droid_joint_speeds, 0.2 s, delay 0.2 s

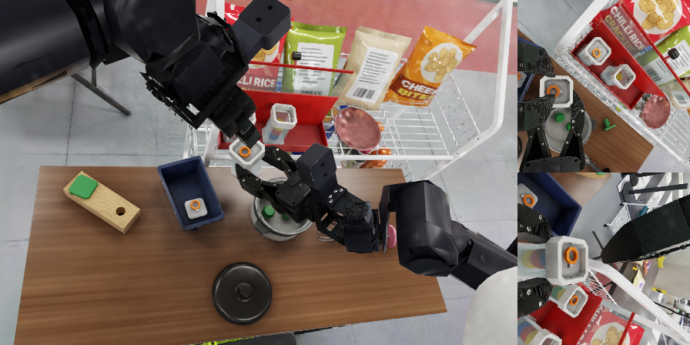R joints -29 -38 53 -125 -52 47 -33, 474 20 149, 74 46 -50, 61 -77 19, 40. L joints -98 43 -90 -100 113 64 15, 476 49 240, 21 -43 -88, -79 -61 11, 25. Camera 157 204 747, 42 -29 -86, -15 -96 25

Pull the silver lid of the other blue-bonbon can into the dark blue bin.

[-0.02, 0.00, 0.00, 0.01, -0.02, 0.01, 0.01, 0.74, 0.00, 0.00, 0.00, 0.00, 0.00, 0.00, 0.00, 0.74]
